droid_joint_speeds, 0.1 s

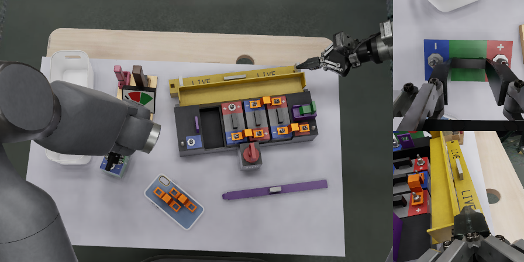R joints -164 -57 87 28 86 30 -84, 586 -190 103, -6 85 -52, 100 7 -1, 0. L joints 115 76 -46 -116 121 -31 -21, 367 246 75, 7 24 -97, 96 -29 0, 36. Camera 108 43 1230, 26 1 -97, 4 -100 0

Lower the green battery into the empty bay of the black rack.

[0.00, 0.00, 0.00, 0.00, 0.00, 0.00, 0.00, 1.00, -0.16, 0.00, 0.01, -0.04, 0.00, 0.06, -0.11, 1.00]
